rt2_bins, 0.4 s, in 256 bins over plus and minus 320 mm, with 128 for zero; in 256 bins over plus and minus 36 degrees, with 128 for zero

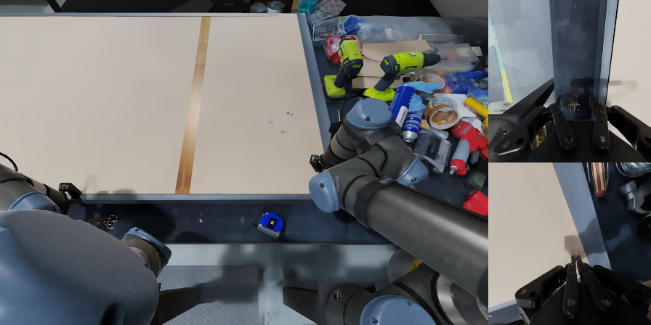R 389 -276 26, -1 0 -100, -35 -94 0, 6. L 256 474 30, 0 0 -100, 100 0 0, 60. Camera 88 -11 692, 46 -1 -89, 0 -100 1

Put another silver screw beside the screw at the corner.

0 128 128 127 128 128 128 198 128 128 128 128 128 128 80
